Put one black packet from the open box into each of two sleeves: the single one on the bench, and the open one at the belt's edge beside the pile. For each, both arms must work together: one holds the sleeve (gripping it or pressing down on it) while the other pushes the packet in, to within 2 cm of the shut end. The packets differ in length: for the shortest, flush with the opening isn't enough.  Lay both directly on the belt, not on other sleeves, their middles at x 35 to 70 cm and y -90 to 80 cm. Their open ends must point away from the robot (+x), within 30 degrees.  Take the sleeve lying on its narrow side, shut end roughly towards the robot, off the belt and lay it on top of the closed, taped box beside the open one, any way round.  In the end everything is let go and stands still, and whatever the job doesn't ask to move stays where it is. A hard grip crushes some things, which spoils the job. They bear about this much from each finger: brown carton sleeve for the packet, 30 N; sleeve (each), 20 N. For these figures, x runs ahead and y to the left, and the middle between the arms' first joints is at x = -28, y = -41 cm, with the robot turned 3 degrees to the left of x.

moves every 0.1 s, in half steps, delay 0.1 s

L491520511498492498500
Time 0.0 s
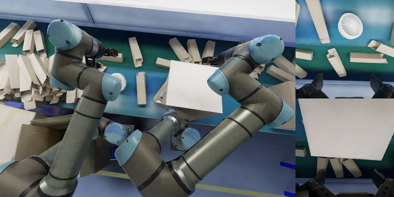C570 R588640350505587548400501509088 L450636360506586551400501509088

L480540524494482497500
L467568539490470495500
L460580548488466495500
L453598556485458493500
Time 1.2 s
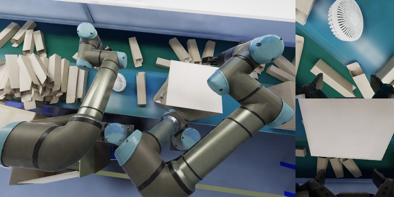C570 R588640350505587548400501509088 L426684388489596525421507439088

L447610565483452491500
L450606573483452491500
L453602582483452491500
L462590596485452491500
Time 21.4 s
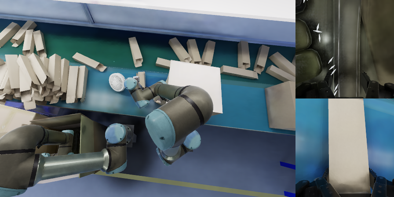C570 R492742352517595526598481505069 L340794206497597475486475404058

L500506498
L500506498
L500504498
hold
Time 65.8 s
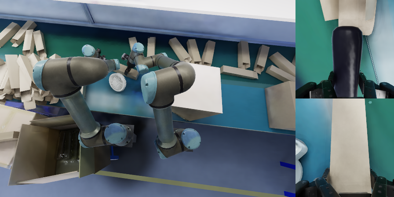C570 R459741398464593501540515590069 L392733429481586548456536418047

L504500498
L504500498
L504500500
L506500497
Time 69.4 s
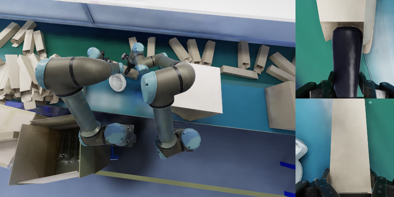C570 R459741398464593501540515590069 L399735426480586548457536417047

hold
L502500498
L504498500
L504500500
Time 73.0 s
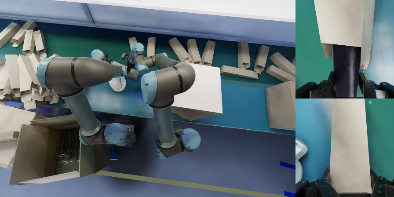C570 R459741398464593501540515590069 L407737422482586547457536417047

L504500498500500498490
L504500498
L506500497
L504500498
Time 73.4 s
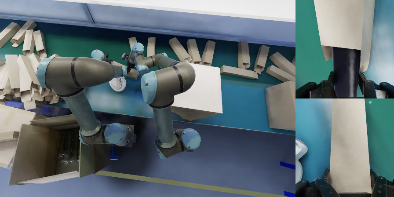C570 R459741398464593501540515590069 L408737422483587547458536417047

hold
hold
hold
hold
L500498500500500500514
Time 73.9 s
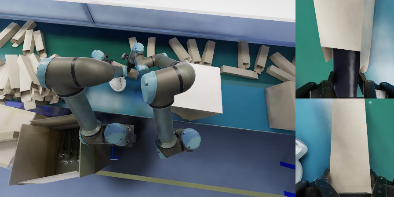C570 R459741398464593501540515590069 L408737421483587547458537417047

L500500500500500500513
L481500510489502493513
L459502518479504486507
L432502530466504475500
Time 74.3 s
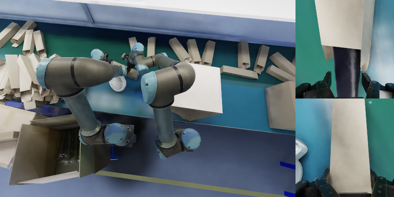C570 R459741398464593501540515590069 L408737422484587546458536417060

L423508533459504471500
L415506537455504468500
L415508535455506468500
L417506535455506468500
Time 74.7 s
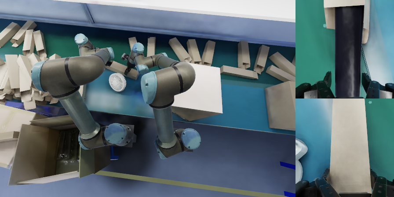C570 R459741398464593501540515590069 L393737429503598520460520410060

L419506533457506470500
L431506518466504477500
L444506503474502482500
L464506475487502491500
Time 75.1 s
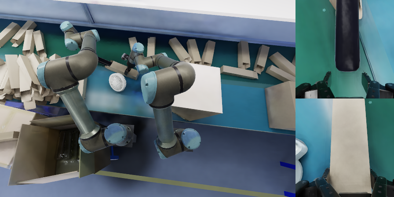C570 R459741398464593501540515590069 L379737434520598496460504409060

L472506460494500497500
L494506454
L507498465
L524498474
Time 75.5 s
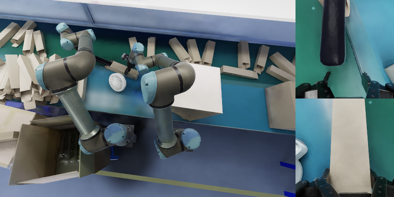C570 R459741398464593501540515590069 L375738428523597491460501409060

L531498481
L544502480500500496500
L556504477497500494500
L571504468497500490500
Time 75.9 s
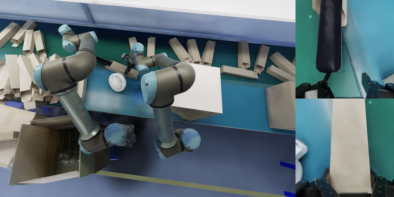C570 R459741398464593501540515590069 L381738424524597491460502409060

L581504467497500490500
L577504465497500490500
L568504472495502492500
L556504475495502492500
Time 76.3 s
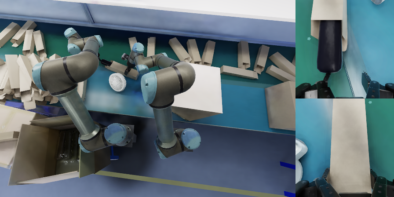C570 R459741398464593501540515590069 L393739418529595490460502408060

L556504475497500492500
L554504475497500492500
L554502477497500492500
L533502487497500494500
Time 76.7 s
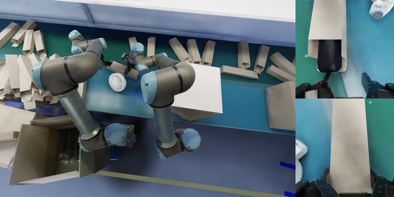C570 R459741398464593501540515590069 L404740413533593487459502409060

L515500493
hold
hold
L510504495495500490500
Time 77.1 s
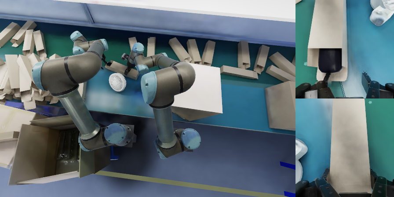C570 R459741398464593501540515590069 L408740412535593486459502409060

L519508490490500481500
L523512490488500475500
L523512490488500475500
L521510490488500475500
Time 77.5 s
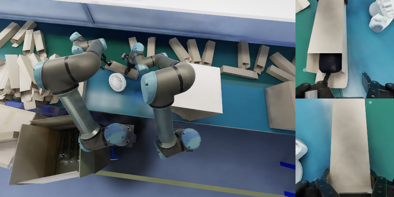C570 R459741398464593501540515590069 L411741411545587482460502409060

L519508490488500473500
L517508490488500473500
L517508490488500475500
L519508490488500475500
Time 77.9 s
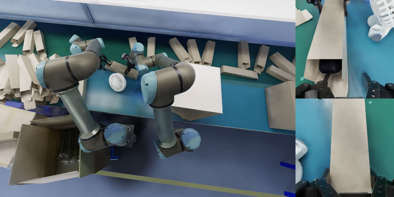C570 R459741398464593501540515590069 L414742409559577476460502408060

L521506490490500475500
L521506490490500475500
L521506490488500475500
L525506488488500475500
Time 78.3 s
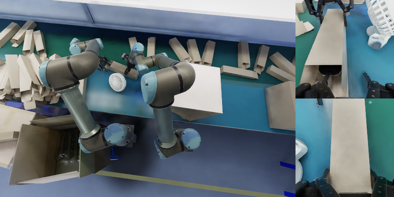C570 R459741398464593501540515590069 L418742407570565471460502408060

L531506485488500473500
L540504480490500477500
L546504480490500479500
L533504485495500488500
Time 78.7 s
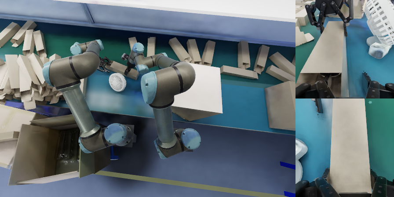C570 R459741398464593501540515590069 L423743405578553467460502408060

L516504495
L502504498
hold
hold
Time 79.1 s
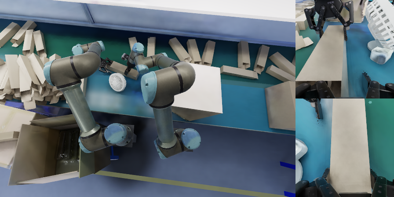C570 R459741398464593501540515590069 L427743404581548466460502408060

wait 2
L481490508
L459478518
L436464526
L430460528
L426452528503500510500
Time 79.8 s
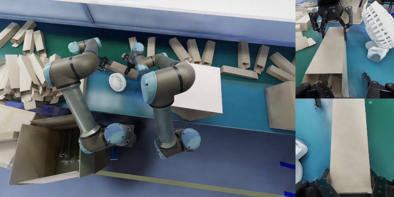C570 R459741398464593501540515590069 L420738407581548466460502408060

L426446530508500519500
R500476500 L422430531513500535500
R500450500 L417416537518500543500
R492430523500514500500 L421416535518500545500
